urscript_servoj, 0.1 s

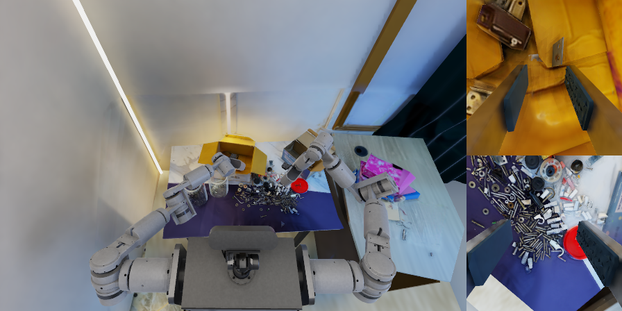R joints -21 68 43 -91 62 109 2, 474 -235 195, 20 14 -97, 76 -65 7, 60. L joints -145 -116 152 -26 -30 51 -35, 632 9 39, 38 -29 -88, -34 -93 16, 34. Camera -109 20 1275, 55 0 -83, 1 -100 0
servoj([-0.3619, 1.1794, 0.7489, -1.5804, 1.0873, 1.9031, 0.0310]) # right
rq_move(92) # right
servoj([-2.5226, -2.0182, 2.6522, -0.4607, -0.5282, 0.8850, -0.6038]) # left
rq_move(163) # left

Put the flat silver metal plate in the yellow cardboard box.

servoj([-2.5271, -2.0184, 2.6540, -0.4501, -0.5375, 0.8840, -0.5972]) # left
rq_move(155) # left
